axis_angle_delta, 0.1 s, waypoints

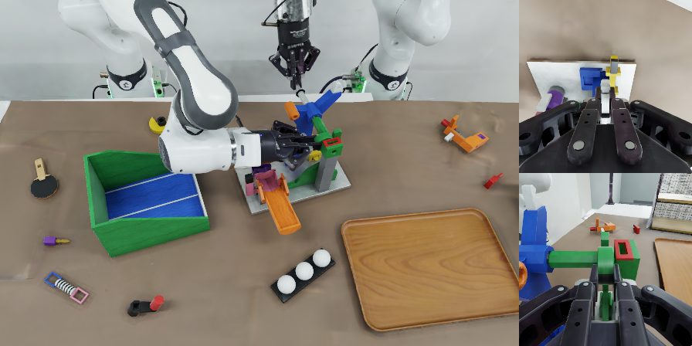R 437 111 175, -29 92 -26, 95 30 0, 18. L 242 85 177, 31 11 -94, -32 95 1, 11. Camera 1030 -45 896, -58 3 -82, 2 100 2

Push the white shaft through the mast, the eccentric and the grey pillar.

right position: 0.0 0.0 0.0; rotation: -0.30 0.83 -0.47 0.1; gripper: 0.0
left position: -0.2 0.2 0.1; rotation: -0.55 0.29 -0.78 0.7; gripper: 0.0
